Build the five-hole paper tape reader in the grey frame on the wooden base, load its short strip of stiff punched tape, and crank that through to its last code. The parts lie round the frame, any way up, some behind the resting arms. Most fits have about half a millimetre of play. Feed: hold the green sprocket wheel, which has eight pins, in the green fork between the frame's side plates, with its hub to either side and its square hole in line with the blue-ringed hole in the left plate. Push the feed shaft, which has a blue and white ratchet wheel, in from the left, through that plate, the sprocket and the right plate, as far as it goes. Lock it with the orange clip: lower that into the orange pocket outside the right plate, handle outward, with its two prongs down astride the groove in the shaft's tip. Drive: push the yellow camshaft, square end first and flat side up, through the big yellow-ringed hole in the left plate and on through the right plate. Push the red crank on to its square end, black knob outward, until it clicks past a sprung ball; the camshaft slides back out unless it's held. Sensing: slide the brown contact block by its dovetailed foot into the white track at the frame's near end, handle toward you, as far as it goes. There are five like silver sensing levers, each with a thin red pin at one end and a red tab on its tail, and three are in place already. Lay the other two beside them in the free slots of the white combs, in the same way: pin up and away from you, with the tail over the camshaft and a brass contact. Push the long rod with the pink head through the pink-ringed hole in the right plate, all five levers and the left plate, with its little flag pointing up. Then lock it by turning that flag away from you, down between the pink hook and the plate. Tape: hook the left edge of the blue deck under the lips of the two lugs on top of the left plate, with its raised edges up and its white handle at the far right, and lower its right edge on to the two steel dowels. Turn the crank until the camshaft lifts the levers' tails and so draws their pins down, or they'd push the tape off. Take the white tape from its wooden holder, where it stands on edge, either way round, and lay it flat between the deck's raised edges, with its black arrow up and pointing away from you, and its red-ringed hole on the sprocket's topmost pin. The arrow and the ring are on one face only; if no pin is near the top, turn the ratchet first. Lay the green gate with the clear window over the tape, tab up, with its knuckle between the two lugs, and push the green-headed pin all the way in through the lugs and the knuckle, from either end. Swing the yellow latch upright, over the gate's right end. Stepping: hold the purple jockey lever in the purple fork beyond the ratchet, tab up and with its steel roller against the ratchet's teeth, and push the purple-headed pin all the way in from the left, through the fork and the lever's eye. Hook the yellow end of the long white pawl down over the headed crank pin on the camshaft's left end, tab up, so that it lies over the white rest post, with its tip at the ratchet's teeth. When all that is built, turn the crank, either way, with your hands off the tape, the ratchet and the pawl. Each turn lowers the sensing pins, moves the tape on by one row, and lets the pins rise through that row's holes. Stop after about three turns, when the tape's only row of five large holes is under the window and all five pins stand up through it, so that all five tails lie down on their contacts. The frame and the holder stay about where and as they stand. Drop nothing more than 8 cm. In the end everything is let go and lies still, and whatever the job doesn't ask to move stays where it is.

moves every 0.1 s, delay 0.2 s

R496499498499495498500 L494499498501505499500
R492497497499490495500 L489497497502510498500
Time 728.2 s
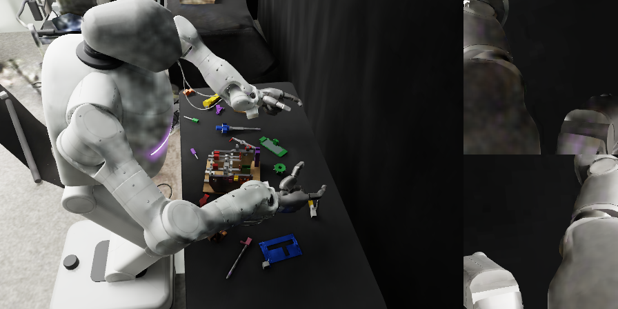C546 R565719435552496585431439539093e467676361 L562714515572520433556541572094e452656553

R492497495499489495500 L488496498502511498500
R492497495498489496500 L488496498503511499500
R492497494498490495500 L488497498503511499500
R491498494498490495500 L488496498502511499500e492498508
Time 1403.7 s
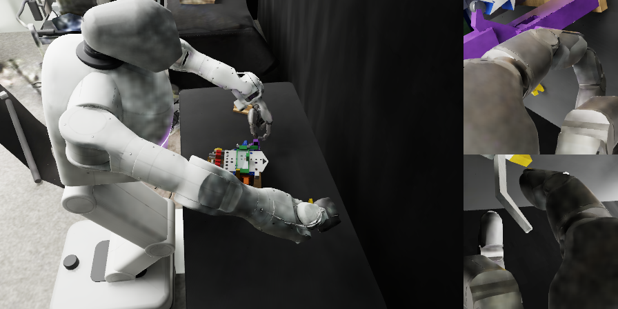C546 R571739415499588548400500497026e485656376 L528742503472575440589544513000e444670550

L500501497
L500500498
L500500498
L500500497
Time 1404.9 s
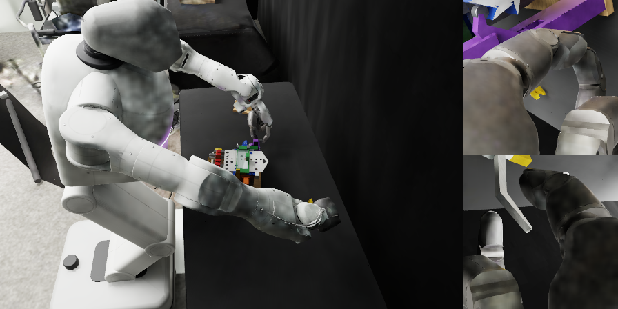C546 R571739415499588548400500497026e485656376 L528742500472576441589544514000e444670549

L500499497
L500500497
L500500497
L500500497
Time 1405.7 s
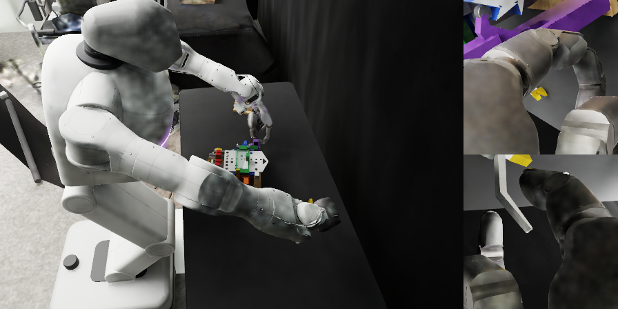C546 R571739415499588548400500497026e485656376 L528742499472575441589544514000e444670549

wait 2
L500499499
L500498499
L500499499
hold
L500500499
L500500498
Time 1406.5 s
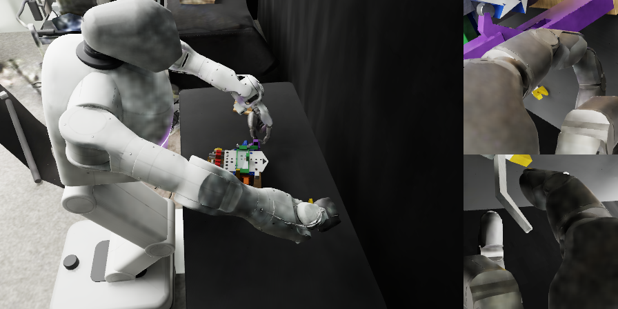C546 R571739415499588548400500497026e485656376 L528742498472576441589544514000e444670549

L500500498
L500499497
L500499497
L500499497
L500500500
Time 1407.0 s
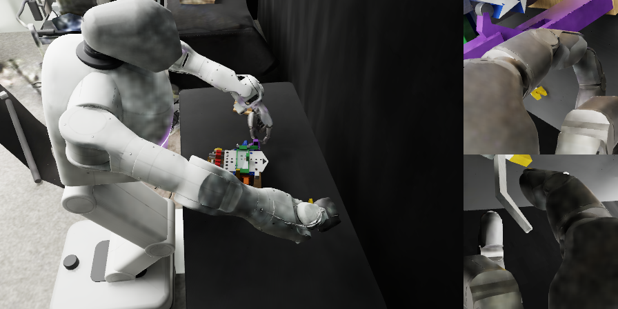C546 R571739415499588548400500497026e485656376 L528742498472576441589544514000e444671549

hold
hold
hold
hold
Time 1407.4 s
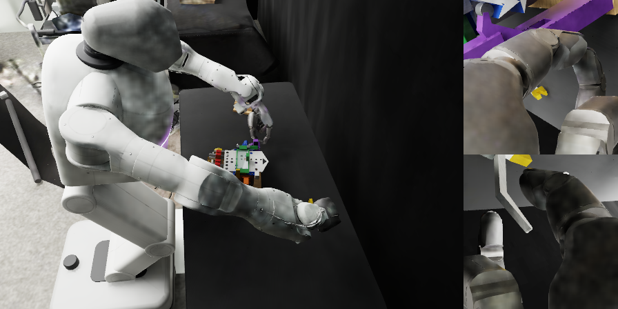C546 R571739415499588548400500497026e485655377 L528742498472576441589544514000e444671549

R503497504495499500500 L500499501
R506493508490498500500 L500499502
R507491509490498499500 L500499503
R507495509490498498500 L500494504
R507498509489498498500 L500489505
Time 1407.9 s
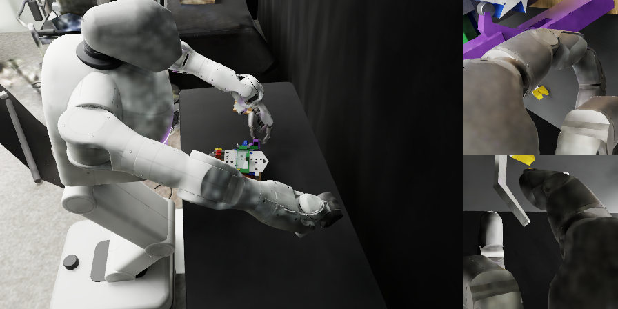C546 R573737417498593538400500495026e487652379 L528742498472575440589544513000e444670550

R506498508490498498500 L500489506
R503503506495499499500 L499490505
R501508504 L498491503
R499510502 L498492503
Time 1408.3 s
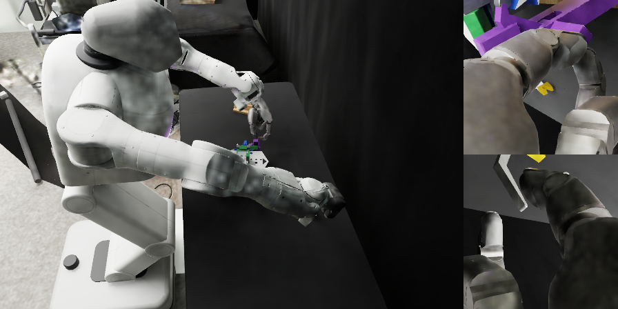C546 R576737421500597525400502493026e488650384 L528737500472575440589544513000e443669552

R500509502 L498493503
R500508502 L498493503
R499507503499500500500 L499494502
R499505502 L499495501
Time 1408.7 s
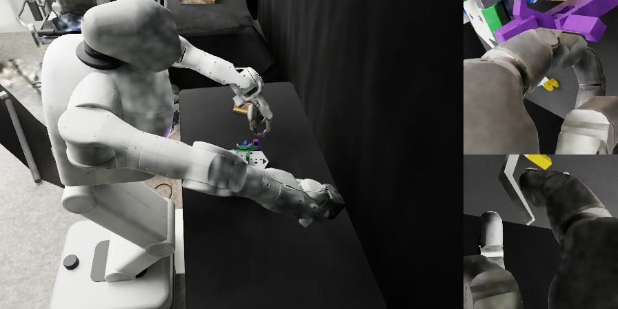C546 R576740421500597525400502493026e488654386 L527734500472575440589543513000e442668553

R500504501 L499495501
R500503500 L499496501
R499503501 L499496501
R499503501 L499496501
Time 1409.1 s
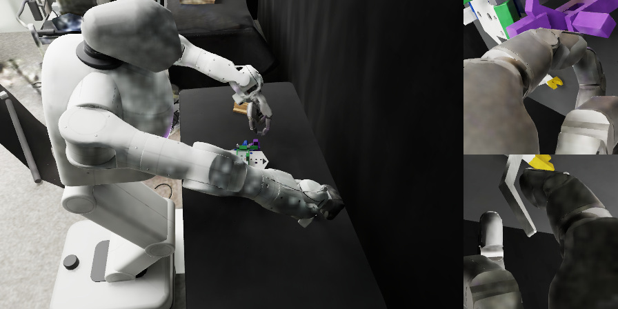C546 R576742421500597524400502493026e488655388 L526731500472575440589543513000e441667554

R499503501 L499497501
L499497501
R499502501 L499497501
R499502501 L499497501
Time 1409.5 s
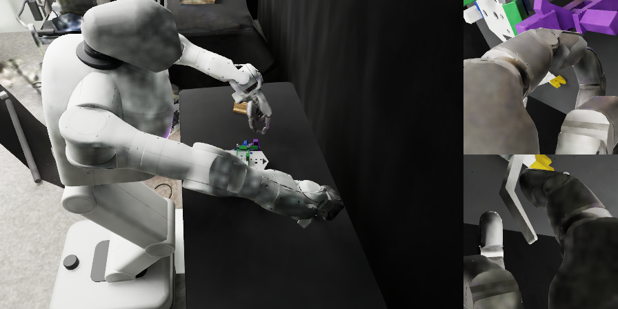C546 R576743422500597524400502493026e488657388 L526730500472575440589543513000e441666555

R500502501 L499497501e501494504
R500502501 L499497501e501494504
R499502501 L500496501
R499502501 L500497501
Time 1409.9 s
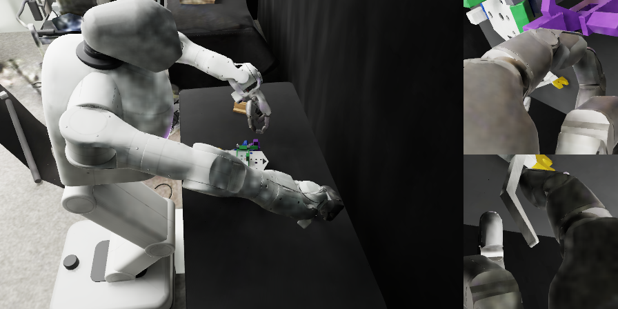C546 R576744422500597524400502493026e488657389 L525728500472575440589544513000e441665556

R499502501 L500497501
R500502501 L499497501
L499498501
hold
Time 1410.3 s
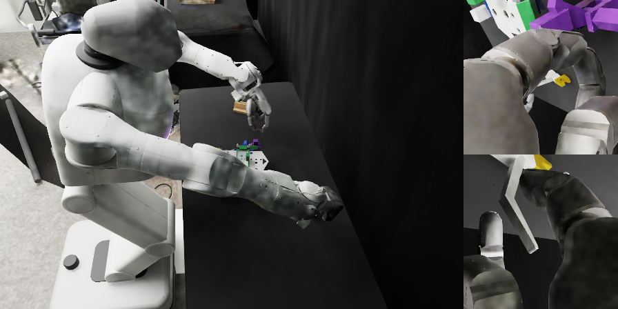C546 R576745422500597524400502493026e487658389 L525727499472575440589543513000e440664557

R499501500501500500473
R499501500501500500473
hold
hold
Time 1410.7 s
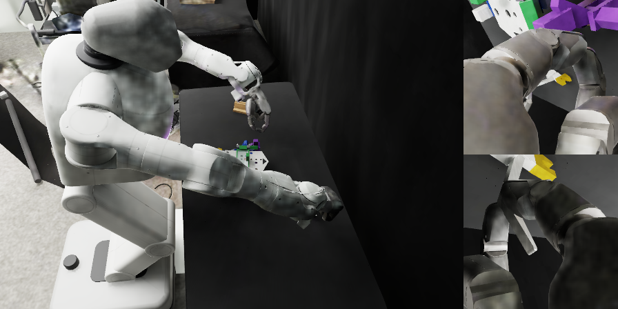C546 R576745422500597524400502493003e487659390 L525727499472575440589543513000e440664557

hold
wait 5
R499493501
R497486502
R499482500
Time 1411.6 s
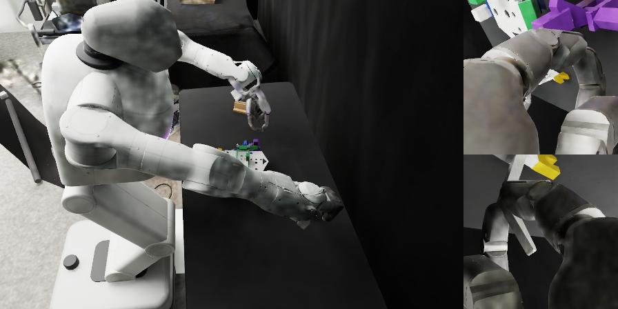C546 R575744423499597525400501493003e488657388 L525727500472575440589544514000e440664557

R499482500
R499482501
R499482501
R500490499
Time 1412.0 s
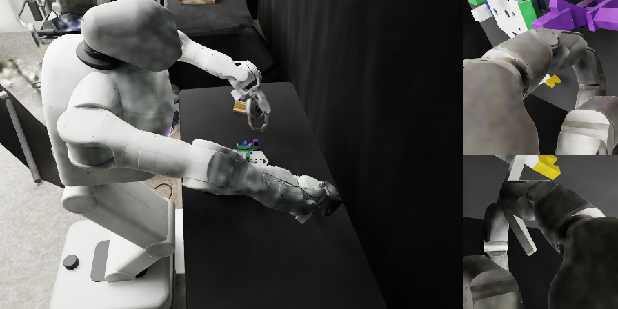C546 R574737423500597525400501493003e489649384 L525727500472575440589544514000e440664557

R501497499
hold
hold
hold
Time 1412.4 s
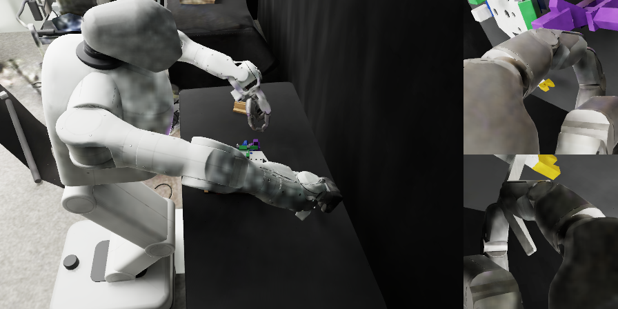C546 R573735424500597525400502493003e489645382 L525727500472575440589544514000e440664557

hold
R496497503502503503499 L500498498503504497540
R492494506505507506499 L500495495505508494540
R492494507505508506499 L501493495505509494528
R491494507505508507499 L500494496505508494509
R490494507506508508499 L499494496506508493500
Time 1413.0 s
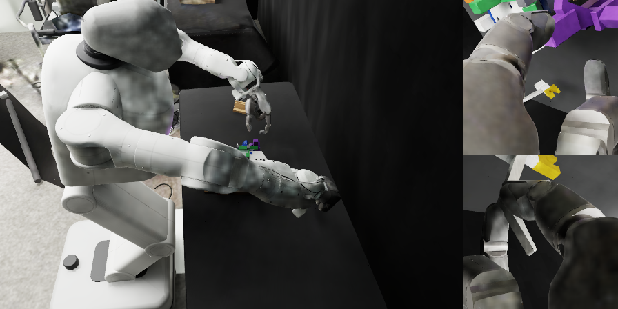C546 R571733426496595530400495501003e488643380 L525725498472580447592538507040e441663558

R491494506505508507499 L499494496506509493500
R491494507505507508499 L500494496505509493500
R490494507506507508499 L500495496505508493500
R490495507505507508499 L500495496506508493500
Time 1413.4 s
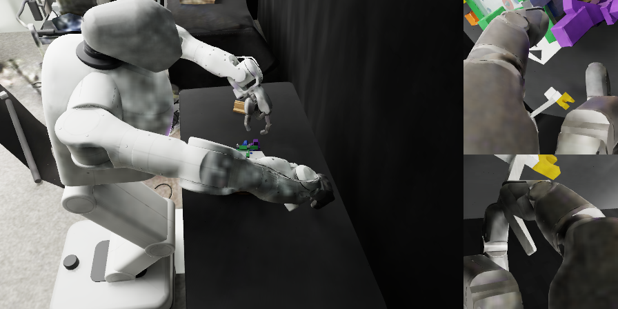C546 R566730429488591539402482512003e488641378 L524723496474587457596528497042e442661558

R491495507505507508499 L500494495506509493500
R491494507505507508499 L500494495505509493500
R490494507505507509499 L500494496505508493500
R490494507505506509499 L499494496506508493500
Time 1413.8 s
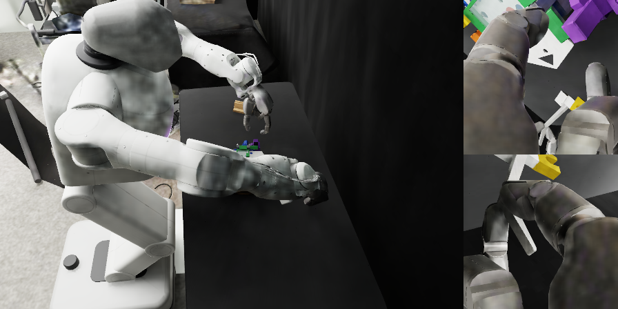C546 R562728432482586547407469521003e487640375 L524720494478592468597519487042e443658559

R490495507505506508499 L499494496506509493500e504489503
R490494507505507508499 L500494496505508493500e504489503
R490494507505506509499 L501493496506508492500
R491494507506505509499 L499494496506509493500
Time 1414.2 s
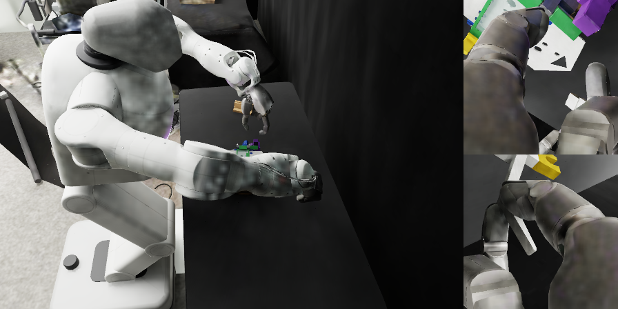C546 R558726435477580555413457526003e486639373 L523718492483596477597511477042e444656560

R491495508506506509499 L500494496505508493500
R494498504503503505499 L501497498503504496500
R494497504503503505499 L500497497503505496500
R491495507505505509499 L499495496505508493500
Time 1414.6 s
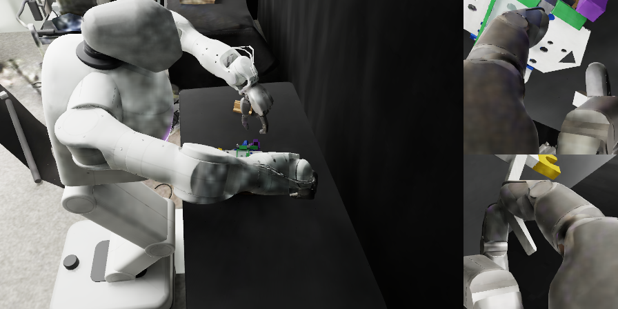C546 R554724438472572563422444529003e486639371 L523716490491599486594504467042e445653560

R490495507505505510499 L499494495506508493500
R494497504503502505499 L500497498504504496500
R494497504503502505499 L500497498503505496500
R491495507505504509499 L500495496505507494500
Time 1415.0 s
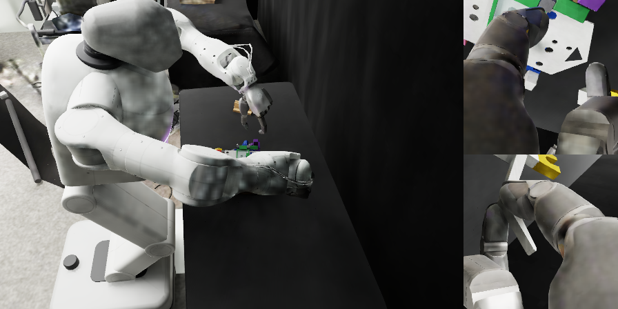C546 R551722440468565569431434530003e485639370 L522714488498600493591499458042e446652560

R490495507505505510499 L500494495506508493500
R494497504503503505499 L500497497504505495500
R494497504503502505499 L500496497503505496500
R491495507505504509499e501495503 L500495497505507494500
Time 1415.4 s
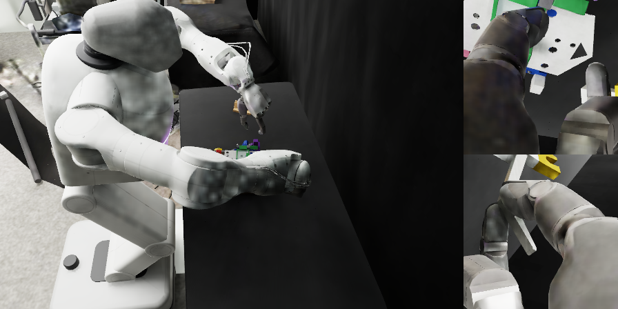C546 R547720443465556575440425529003e485639370 L522712487505600499586495449042e446650561

R490495508506504510499e501494503 L500494496506508493500
R495496505503502505499 L500496497504505496500
R494497504503502505499 L500496497504505496500e504490500
R491495507506503508499 L499495496506507494500e506487500
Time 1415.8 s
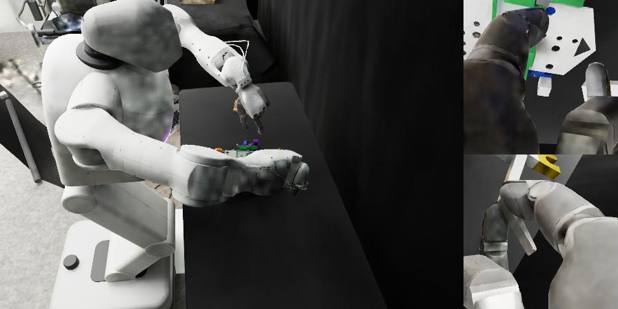C546 R544719445463547580451417526003e485639370 L521711485513599505581493441043e447648561

R490495507506504510499 L501492495506508492500
R494497504503502506499e502493505 L500496497504505495500
R494497504503502505499e502491506 L500496498504504496500
R492494508506503508499 L500495496506507494500
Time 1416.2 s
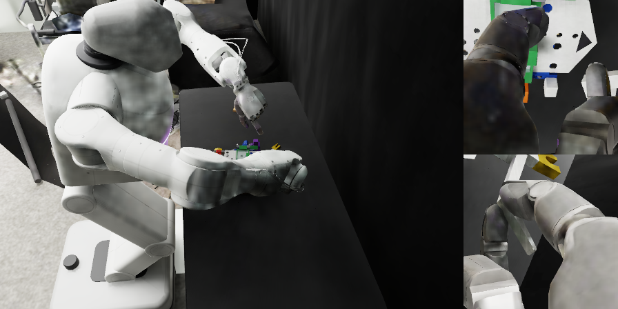C546 R540717448462537585462410522003e485639369 L521709483521597511574491433043e449644560

R490495508506503509499 L499494495506508494500e508482498
R494497504503502506499 L499496497504505496500e508481498
R494497504504502506499e502495504 L502493497504504496500
R491495507506503508499e502495505 L499494495506507495500
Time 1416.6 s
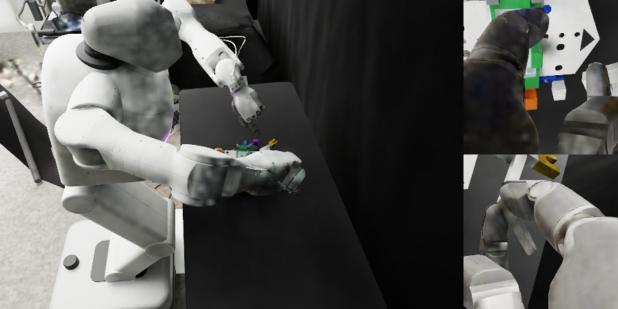C546 R537715451462527588473405517003e485638370 L520707482530594516567491426043e451640560

R491494508506502508499 L499494494507508494500
R494497505504501505499 L500496497504505496500e508482496
R493497505504502506499 L500496497504505496500e509477495
R491495507506503508499e501497503 L501492495506506494500
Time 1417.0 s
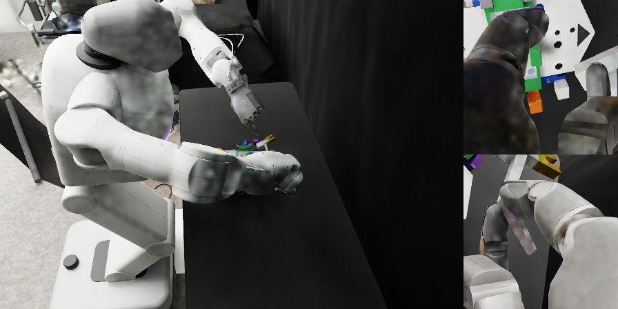C546 R534713453463517591483402511003e485637371 L520706481537591520560493420043e453637559

R491495506506502508499e502495505 L500493494506506494500
R494495505504501506499 L500496497505505496500
R494497504504501505499 L500496497505505497500e508478492
R494496505505502505499 L500496497505505497500e510473490
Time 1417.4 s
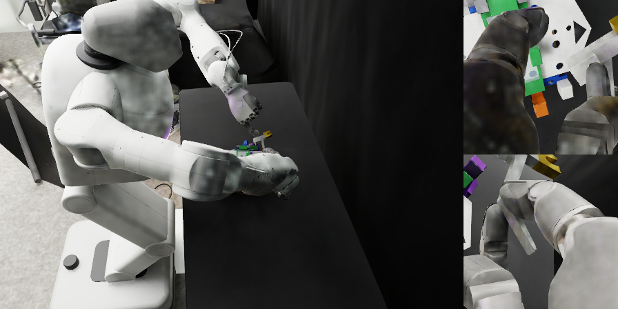C546 R531711455465505593495400503003e486636371 L519703479545586524553496415043e456629557

R494497505504502505499e502496504 L502493496504504496500
R495497504504501505499e502495507 L500495496504504497500
R496496504504501504499 L500496497504504497500e506482491
R496498503502501503499 L500497498503503497500e506479490
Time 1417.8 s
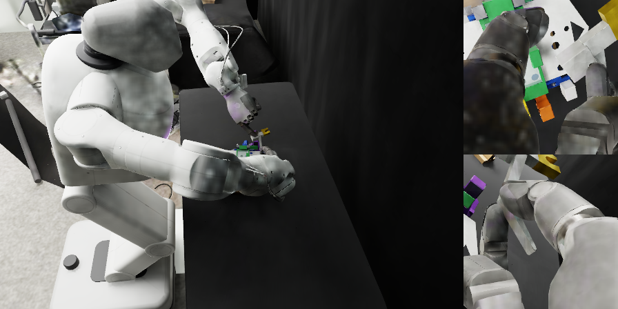C546 R528710458467496594503400496003e486636372 L519702478550582527547500412043e459622554

R498499502 L500495496503503497500
L499496496504504497500
Re503493508 L500496497505504497500e506481487
Re503492509 L500497497505504497500e507477484
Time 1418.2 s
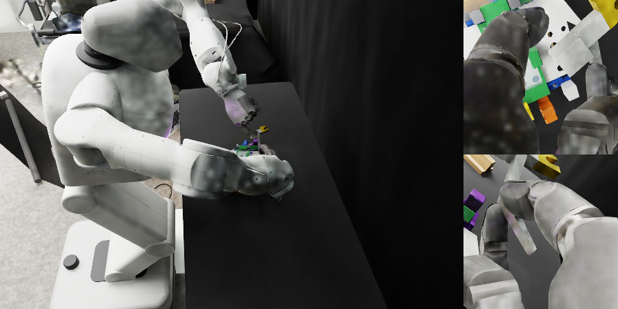C546 R527709458468493594505400495003e486636373 L519700476555579528543503410043e461616550

L501495496504504497500
L500496497503503498500
L500498498502502498500
L500498498503502498500e504481485
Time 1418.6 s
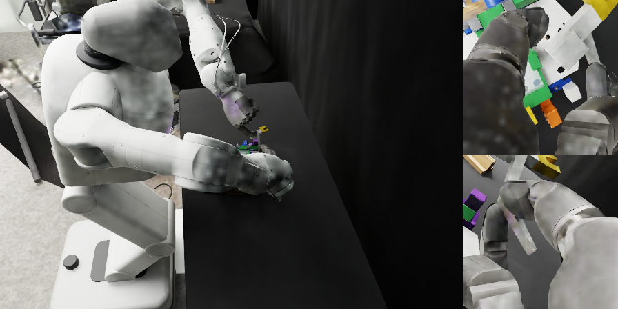C546 R527710458468493594505400495003e487634375 L519699475559575530539507408043e463610545

Re502494508 L500497498504503498500e504476481
Re502493509 L500494497504504497500
L499497498504503498500
L500497497504503498500e502486485
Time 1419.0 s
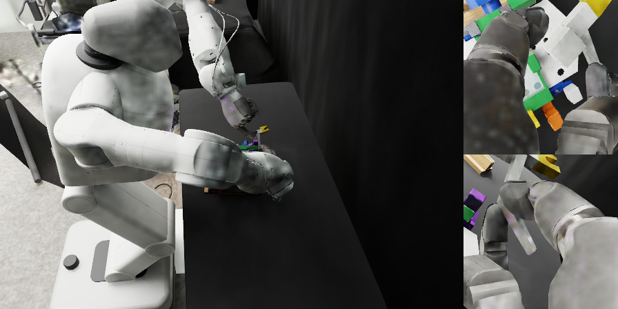C546 R527709458468493594505400495003e487633376 L518698475562572532536510407043e464604540

L500497497504503498500e502483483
L500496497504503497500
Re502495507 L500498498502502498500
Re502495507
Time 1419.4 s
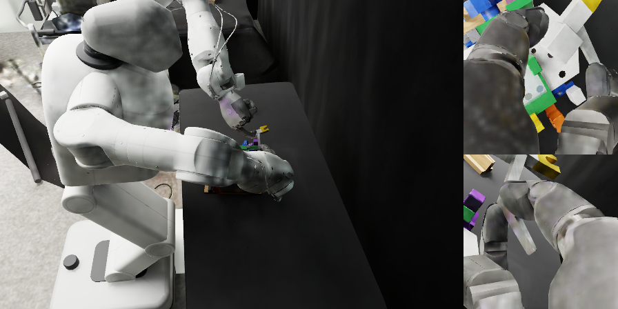C546 R527709458468493594505400495003e487632377 L518697474565569533533514407043e465600536

Le500493493
Le500493493
hold
hold
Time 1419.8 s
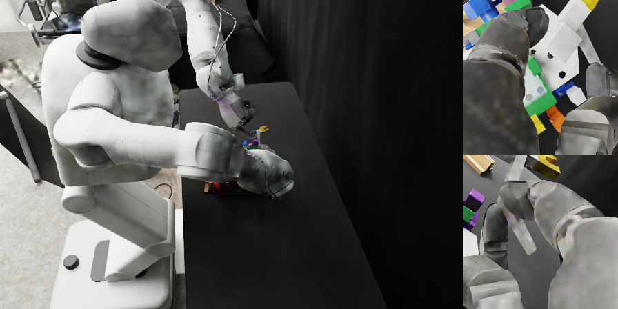C546 R527709458468493594505400495003e488631378 L518697474566567533532515406043e465598534

hold
L499504499500500500493
L499508499500500500493
L499509499
L499508499e504496487
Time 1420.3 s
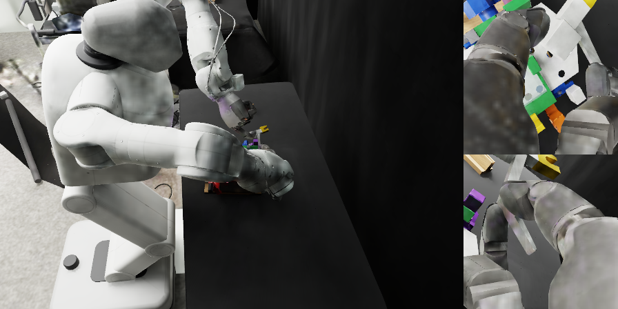C546 R527709458468493594505400495003e488631378 L518698473566568533532515406039e465598533

L499507499e503494486
L500505498
L499505499
L500505500
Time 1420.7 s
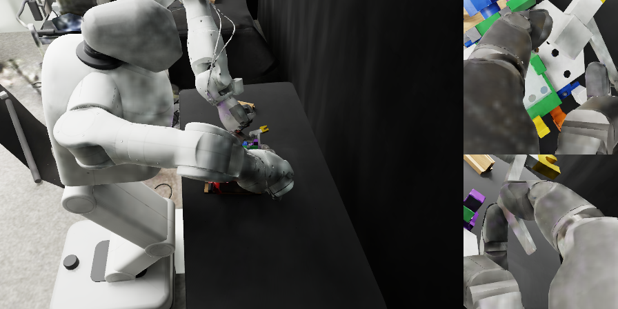C546 R527709458468493594505400495003e488631378 L518701473566567533532515406039e467598529

L501505500e502497491
L501504499e502496490
L501503499499501500500
L500504500
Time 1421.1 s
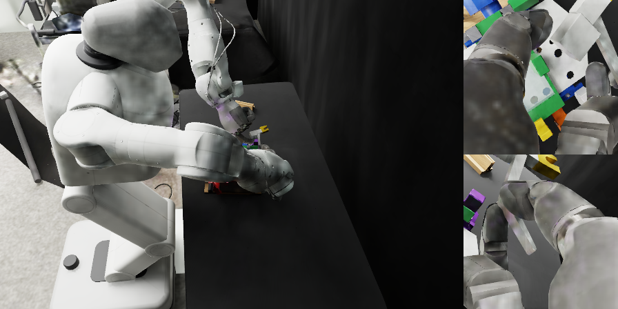C546 R527709458468493594505400495003e488631378 L518703472566567533532515406039e468598527

L501504500
L501503500e502498492
L501503500e501496491
L502502500
